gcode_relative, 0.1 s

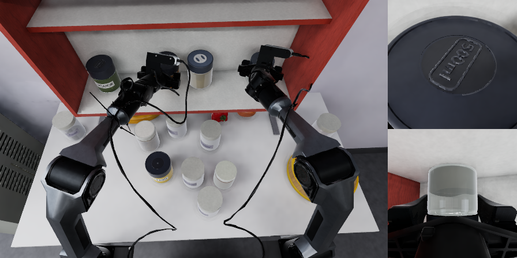R 569 -245 243, 82 -27 -50, 32 95 0, 79. L 561 87 238, 82 -28 -50, -32 -95 1, 84. Camera -5 1 803, 51 -1 -86, -3 -100 -1

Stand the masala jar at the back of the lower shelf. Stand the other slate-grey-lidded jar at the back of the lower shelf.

T1 G91 G1 X0.0 Y0.0 Z0.0 A0.0 B0.0 C0.0 S92.3
T2 G91 G1 X-1.0 Y0.3 Z-2.3 A0.0 B0.4 C-0.3 S97.9
